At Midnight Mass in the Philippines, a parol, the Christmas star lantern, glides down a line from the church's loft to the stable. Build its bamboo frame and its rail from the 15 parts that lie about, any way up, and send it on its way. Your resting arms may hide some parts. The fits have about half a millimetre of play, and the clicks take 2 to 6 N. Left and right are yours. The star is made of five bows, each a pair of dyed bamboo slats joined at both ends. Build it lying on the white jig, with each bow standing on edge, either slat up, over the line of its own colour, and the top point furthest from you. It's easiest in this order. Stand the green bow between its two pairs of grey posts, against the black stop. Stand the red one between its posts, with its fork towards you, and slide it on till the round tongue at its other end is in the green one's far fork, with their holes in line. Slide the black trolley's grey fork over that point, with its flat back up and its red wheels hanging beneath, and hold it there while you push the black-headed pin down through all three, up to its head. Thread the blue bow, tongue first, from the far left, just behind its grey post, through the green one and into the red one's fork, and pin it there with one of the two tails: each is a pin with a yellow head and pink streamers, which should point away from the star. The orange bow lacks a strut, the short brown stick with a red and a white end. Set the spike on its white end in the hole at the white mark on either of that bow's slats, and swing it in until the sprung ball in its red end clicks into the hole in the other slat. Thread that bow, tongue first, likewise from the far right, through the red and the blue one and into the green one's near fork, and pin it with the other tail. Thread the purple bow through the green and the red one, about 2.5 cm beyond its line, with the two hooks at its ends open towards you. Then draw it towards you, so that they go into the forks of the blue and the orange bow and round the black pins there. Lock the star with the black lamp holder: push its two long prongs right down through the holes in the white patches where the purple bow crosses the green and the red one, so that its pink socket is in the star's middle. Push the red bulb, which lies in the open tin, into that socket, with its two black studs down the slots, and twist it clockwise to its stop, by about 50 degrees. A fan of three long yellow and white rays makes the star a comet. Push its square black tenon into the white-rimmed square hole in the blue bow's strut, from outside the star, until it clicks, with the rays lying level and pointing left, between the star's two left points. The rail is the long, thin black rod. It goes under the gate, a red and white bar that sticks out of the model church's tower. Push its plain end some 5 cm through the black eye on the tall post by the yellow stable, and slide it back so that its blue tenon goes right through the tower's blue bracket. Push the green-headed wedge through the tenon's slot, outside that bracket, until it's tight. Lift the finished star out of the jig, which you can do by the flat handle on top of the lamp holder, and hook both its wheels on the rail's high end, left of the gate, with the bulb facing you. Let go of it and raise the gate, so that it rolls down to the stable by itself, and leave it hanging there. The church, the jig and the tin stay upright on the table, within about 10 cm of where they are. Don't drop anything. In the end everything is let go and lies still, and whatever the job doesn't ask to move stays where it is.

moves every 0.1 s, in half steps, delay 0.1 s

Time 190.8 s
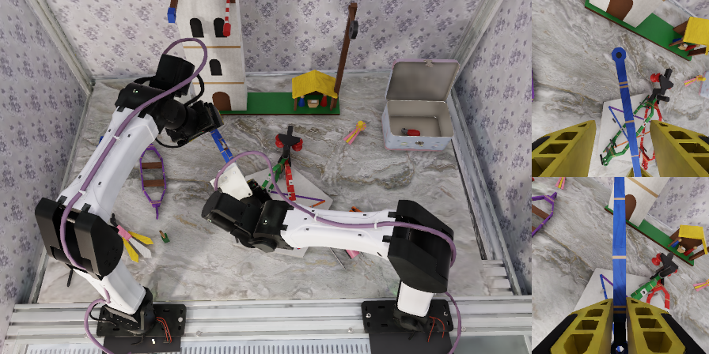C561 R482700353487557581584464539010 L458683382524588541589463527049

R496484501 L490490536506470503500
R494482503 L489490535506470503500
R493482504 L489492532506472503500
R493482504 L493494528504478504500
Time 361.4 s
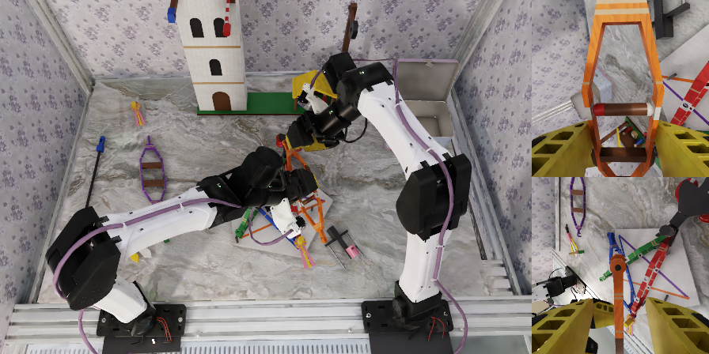C561 R511691372440579490574560532049 L517698349573560533438578493054

R487516504
R490508504504502502500
R493506501
R493504498
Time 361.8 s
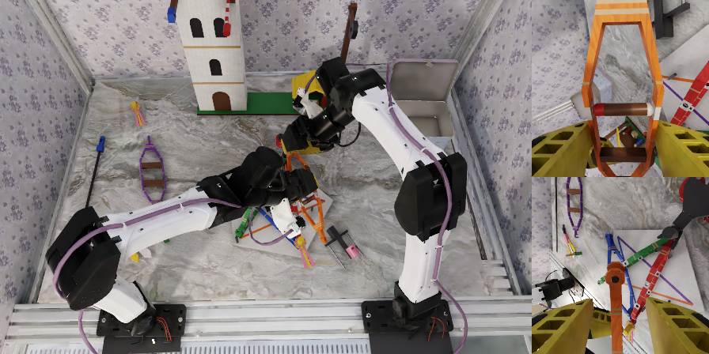C561 R509694372440580491574559532049 L517698349573560533438578493054

R492510494
R492508494501500501500
R493500495
R497492500
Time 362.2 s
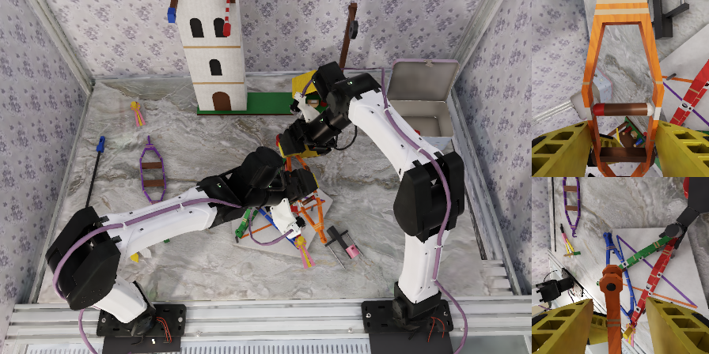C561 R508696371441580490574559531049 L517698349572561533438578492054

R500492500
R500494500
R500494500
R500494500
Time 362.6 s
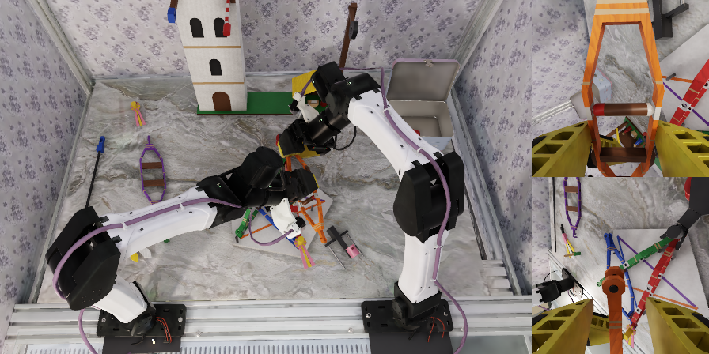C561 R508696371440580490574559532049 L517698349572561533438578492054

R501492499
R501490499
R501488499
R500488497
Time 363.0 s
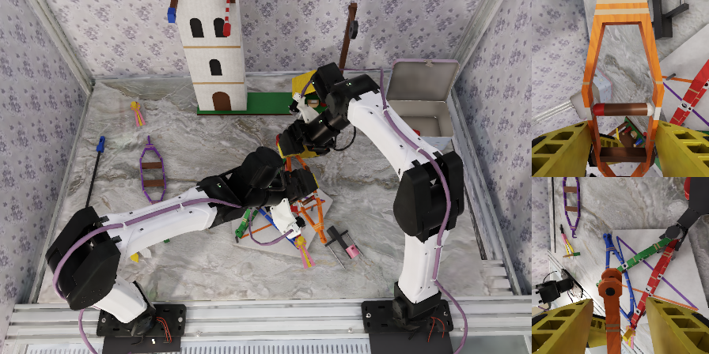C561 R508697371440580490574559531049 L517698349572561533438578492054

R500488497
R501488499
R500492500
hold
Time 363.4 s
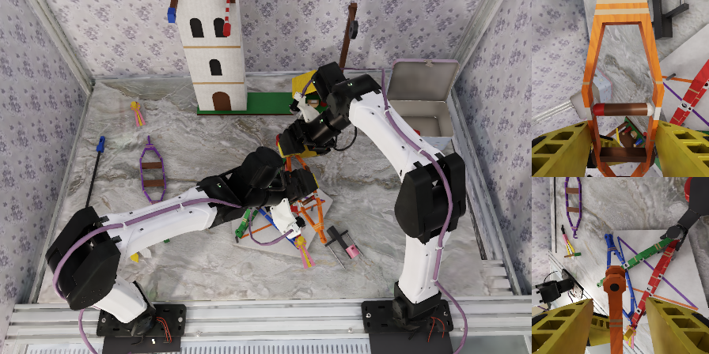C561 R508696371440579491574559532049 L517698349572561533438578492054

hold
hold
R500500500500500500460
R500500500500500500460
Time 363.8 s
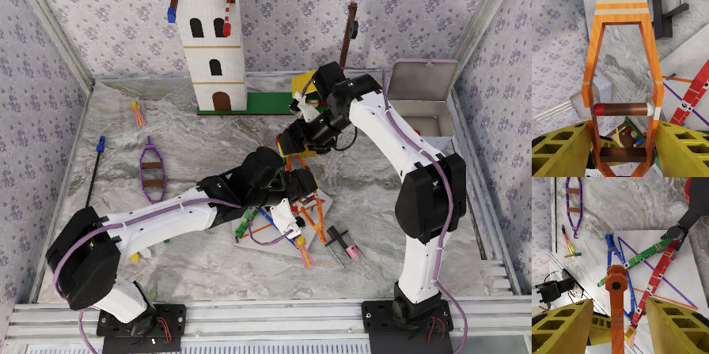C561 R508696371440579491574559532029 L517698349572561533438578492054

R500500500500500500471
R501500501500500500490
R501500501500500500491
R501500501500500500491
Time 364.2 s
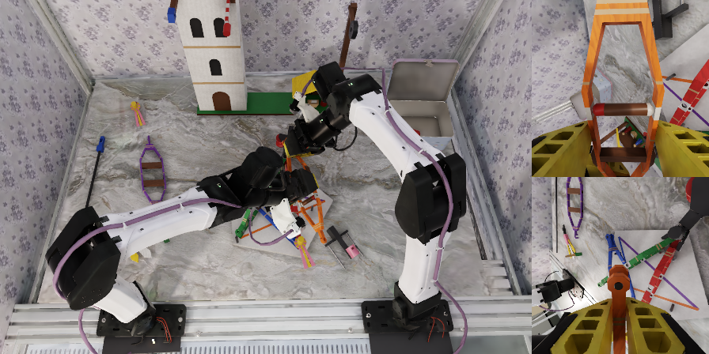C561 R507695371440579491573560532009 L517698349572561533438578492054

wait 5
L500500500500500500515
L500500500499500499515
L500500500499500499514
hold
